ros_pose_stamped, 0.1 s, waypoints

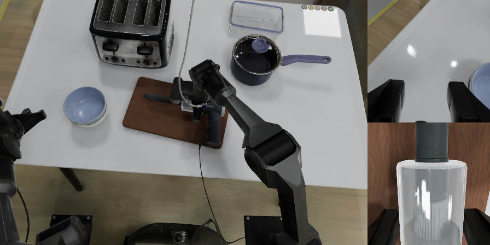R 409 -42 68, 11 1 -99, 98 -16 10, 53. L 280 439 202, 66 35 -66, 47 -88 0, 35. Camera -4 5 873, 40 0 -92, 4 -100 2
right_pose: {position: {x: 0.4093, y: -0.0416, z: 0.0677}, orientation: {x: 0.760, y: 0.648, z: 0.042, w: 0.032}}
right_gripper: {position: 0.0528}
left_pose: {position: {x: 0.2801, y: 0.4394, z: 0.2021}, orientation: {x: -0.885, y: -0.220, z: -0.399, w: 0.098}}
left_gripper: {position: 0.0355}

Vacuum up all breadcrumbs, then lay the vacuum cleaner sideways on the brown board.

right_pose: {position: {x: 0.4125, y: -0.0237, z: 0.0603}, orientation: {x: 0.768, y: 0.636, z: 0.071, w: -0.003}}
right_gripper: {position: 0.0125}
left_pose: {position: {x: 0.2801, y: 0.4394, z: 0.2023}, orientation: {x: -0.886, y: -0.220, z: -0.396, w: 0.098}}
left_gripper: {position: 0.0350}
